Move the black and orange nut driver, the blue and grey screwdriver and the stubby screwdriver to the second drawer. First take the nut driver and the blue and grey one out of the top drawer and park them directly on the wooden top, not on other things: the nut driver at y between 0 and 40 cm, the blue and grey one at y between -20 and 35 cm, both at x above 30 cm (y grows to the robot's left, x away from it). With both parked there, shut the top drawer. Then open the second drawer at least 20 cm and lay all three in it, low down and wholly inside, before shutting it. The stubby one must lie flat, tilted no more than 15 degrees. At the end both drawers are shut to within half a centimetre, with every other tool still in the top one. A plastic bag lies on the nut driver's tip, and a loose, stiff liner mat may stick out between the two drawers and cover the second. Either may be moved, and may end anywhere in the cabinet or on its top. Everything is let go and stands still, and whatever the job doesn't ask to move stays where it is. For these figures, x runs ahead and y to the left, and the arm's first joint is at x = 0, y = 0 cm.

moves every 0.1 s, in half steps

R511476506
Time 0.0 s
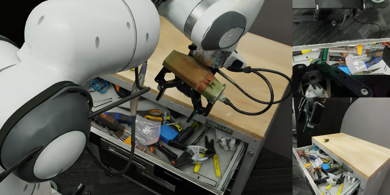C548 R514676391460590484421475555088e458585322

R522452509
R522444518502496501500
R518444523502492501500
R497480535508476502495
R477514545514460502495
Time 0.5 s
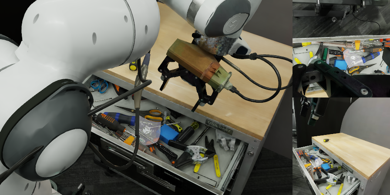C548 R516670395462591485417474549085e458585323

R449556561520444502490
R433586577527434500495
R420608583531430502491
R414614581535426501495
R413614579537426502491
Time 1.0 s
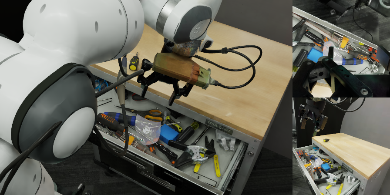C548 R505683408468594484405470511073e458585326

R416612578537426502495
R416610576537426502491
R418610578537426502495
R418610578537426502491
R419610581535426501495
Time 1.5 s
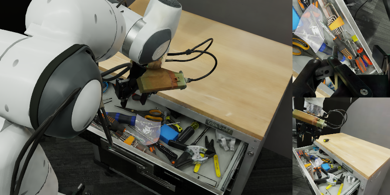C548 R487707424475596493415474454059e458586334

R422610578535426501491
R425610576535424501495
R434608567534428500494
R443606557534432500500
R459592541527446500500
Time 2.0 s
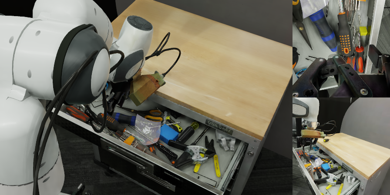C548 R473727437476597501446487417049e459590348

R474578527523456499500
R489548515515472499500
R497522510511484499500
R499504508508494501500
R499494508506498502500
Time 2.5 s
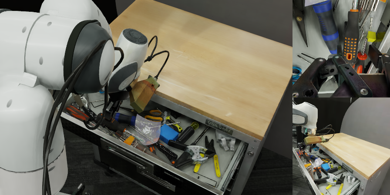C548 R470736439476597503459493409049e460593354

R500494506
R500494506
R500494506
R500494506
R500494506
R500494506
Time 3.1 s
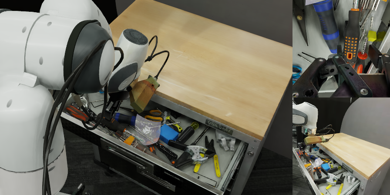C548 R470736439475597504459493409049e460593354

R501494504
R501494503
R501496503
R500496500
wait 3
R491520503495508503500
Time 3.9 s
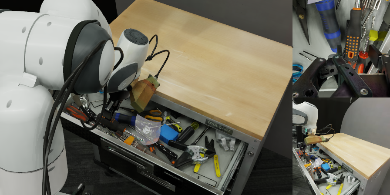C548 R470735440475597505459494409049e460593355

R483542507490516505500
R481556506491516503500
R482566509491512501500
R486562510494508500500
R490556511496506501500
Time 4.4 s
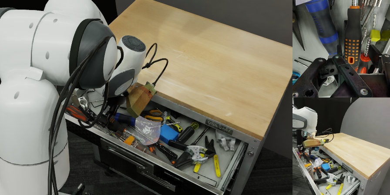C548 R467742439473596504455491411049e460595359

R494540511
R497526510
R499518510
R499512508
R499512508498502499460
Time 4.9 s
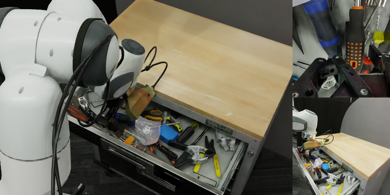C548 R467745440473596504454490412047e461596361

R500512506498502499460
R500512506498502499460
R500514506498502499465
R500514506498502499469
R500514506498502499469
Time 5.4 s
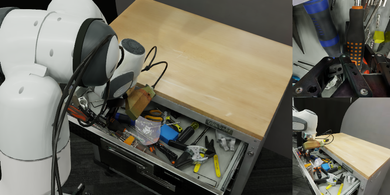C548 R467745440473596504454490412031e461596361

R500514506498502499469
R500514506
R500514506
R499512504
R499512504
R499512502
R499512502
R499512502
R499512502
R499512502
R500512500
R500512500
R500512500
R506484500
R513456498
R518418497497502497490
R521382492496504494490
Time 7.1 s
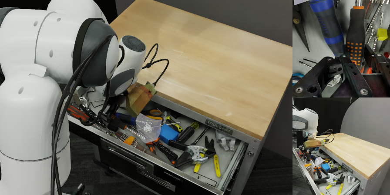C548 R468741442474596505452491413031e461595360

R519340487493510489490
R512312483492514485490
R523316501492518480490
R535330522490520480490
R564380557490520480490
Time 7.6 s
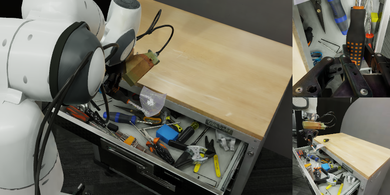C548 R472715447483598506444495417031e457589345

R588424585489520482490
R606468608487518483490
R615496624486516485490
R620512636484514484490
R622514641485514482490
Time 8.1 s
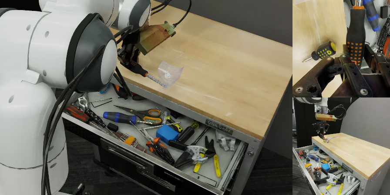C548 R487705466492599506435499424031e461594356

R617522633486514485490
R609526624488512486490
R589540594489508490490
R572550570488506492490
R550550541490504492490
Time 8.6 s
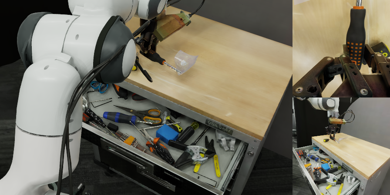C548 R503712488497600504430501428031e467610377

R536542520490502492490
R526528504492502493490
R522516497494502494490
R519508494494502494490
R520514492494502494490
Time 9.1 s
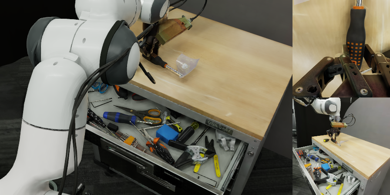C548 R505719492497600503430500428031e469616382

R518514491494502494490
R518514491494502494490
R518514491494502494517
R518514491494502494517
R518514491494502494517
R520510492494502494509
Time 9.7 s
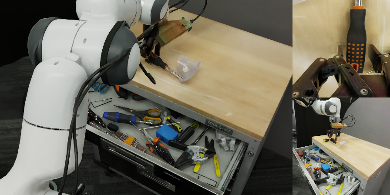C548 R505721491498600502430499429047e469617383

R516500495496500494500
R512492495
R508488494
R506488494
R506488494
R506490494
R506490494
R504490493
R504490493
R504490493
R504490493
R504490493
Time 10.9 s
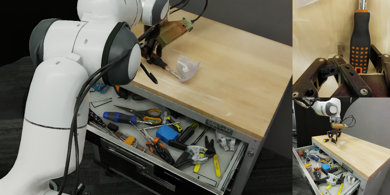C548 R506722492499600501430500429048e470618383

R504490493
R502492492
R501492492
R499494491
R499494491
R499494491
R499494491
R498494493
R498494493
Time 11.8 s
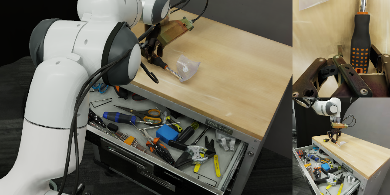C548 R507721491500600500430500429048e470618383

R497494495
R497496495
R497496495
R497496495
R497496495
R497496495
R497496495
R497496495
R499496497
R499496497
R499498497
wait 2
R499472497
R497444497
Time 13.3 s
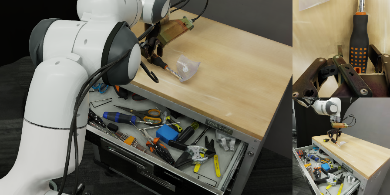C548 R507721491500600500430500429048e470618383

R486424479500496500500
R476416463502492501500
R451438423502482501500
R428466386500474500500
R408488356500468500500
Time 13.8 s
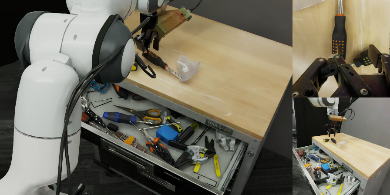C548 R502708482500600498435499424048e466607373

R401498346502464501500
R399508339504460499500
R402514337506458500500
R415544354508460501505
R428568373509460499505
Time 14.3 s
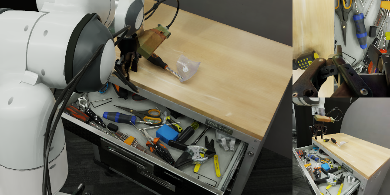C548 R487709458499600496451496413049e460593356

R451598410509466499500
R469620441509470499500
R484628472508474501500
R494632494508476501500
R499614508508480501500
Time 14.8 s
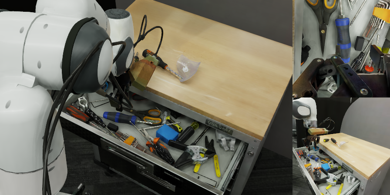C548 R480731444500600497467497406053e459593355

R503596518506484500500
R504562520506488500500
R504534520506492500500
R505514523509494499500
R505504523509494499500
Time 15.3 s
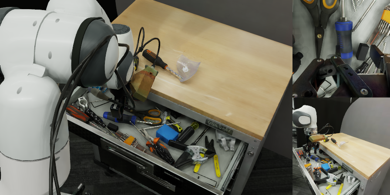C548 R479741444500600497471497404053e461596361

R505502523508496501500
R504504520506496500500
R504504520506496500500
R504504520506496500500
R504504520506496500500
R504504520506496500500
R505504516506496500500
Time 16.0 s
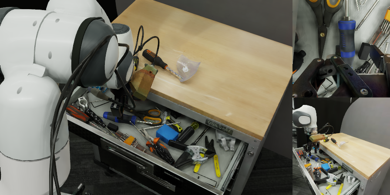C548 R479740445500600499473499404053e461596361

R505506512
R504506508
R503506505
R501504504
R501504504
R501504504
R503504503
R503504503
R501504503
R501502503
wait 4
R507528504
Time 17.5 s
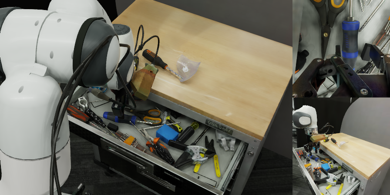C548 R480741446500600500474500403053e461597362

R513552506500502500500
R511566506
R507572504
R504562506
R503548505
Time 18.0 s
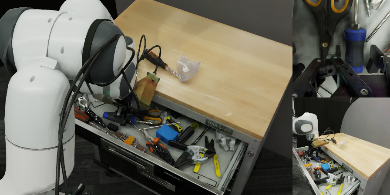C548 R481752446500600500473500404053e463602369

R503526505
R503512505
R503502503
R504498501
R502496501500500500460
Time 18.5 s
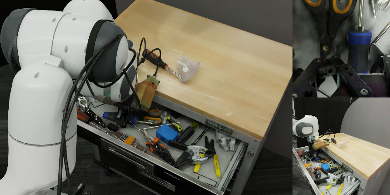C548 R481754447500600500473500404053e464604371

R503498499500500500460
R503498499500500500460
R501498498500500500461
R501498498500500500466
R501498498500500500466
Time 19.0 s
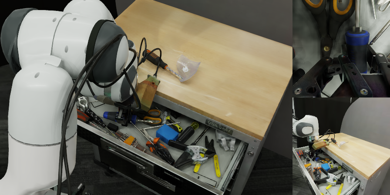C548 R482754447500600500473500404034e464604371

R501498498500500500466
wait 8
R498472499
R498444499
R499408497
R498380493
R496348486
R495330482
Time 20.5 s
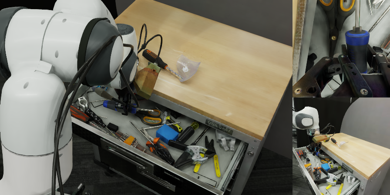C548 R482739449500600502473502404034e462597362

R505320478
R513318479
R552342481
R585368484
R622416487
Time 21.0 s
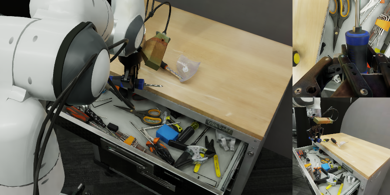C548 R491710448502600502474503404034e460589346

R646454491494502504490
R655484496494502504490
R657498503494502504490
R654506510496502507490
R653508516496500507490
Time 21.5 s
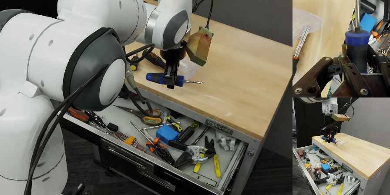C548 R522705445503600502473503404034e466592349

R651510520496500507490
R651514522496500507490
R630532521496500507490
R613548522496500507490
R579562522498500508490
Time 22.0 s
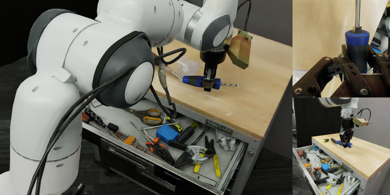C548 R548708445503600501473502404034e477598358

R554568522498500508490
R529562520498500506490
R514552521
R506538521
R502528520
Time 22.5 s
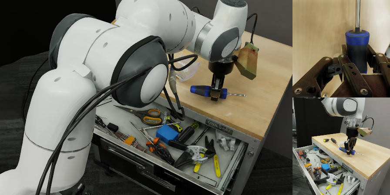C548 R555720446501600498474499404034e483605364

R500522519
R500520519
R500514519
R499510516
R499506516503502503516
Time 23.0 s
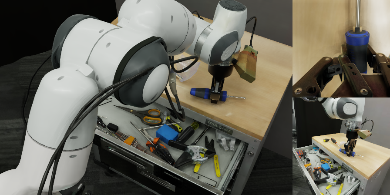C548 R555723446501600498474499404034e483606365

R499502516503502503516
R499502516503502503516
R499502516503502503515
R498504514503502503507
R498506514
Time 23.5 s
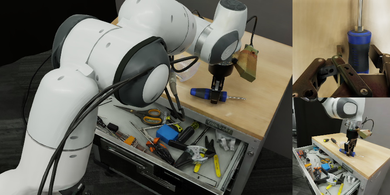C548 R555723447501600499473499404050e483607365

R498506512
R498506512
R498506512
R498506512
R499506510
R499506508
R501504504
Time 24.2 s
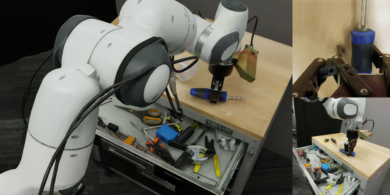C548 R555723448500600500473500404050e484607366

hold
hold
hold
hold
hold
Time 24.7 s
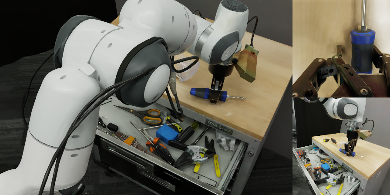C548 R555723448500600500472500404050e484607366

hold
hold
hold
R498470499
R498440499
R488420486497506501500
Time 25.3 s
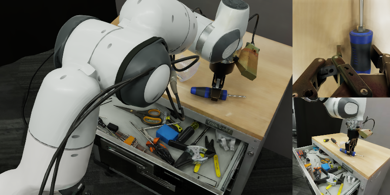C548 R556721449500600501472501404050e484607365

R475406469496514505500
R452420442493538508490
R434438419491558514490
R415462399490572518486
R405478385489578520493
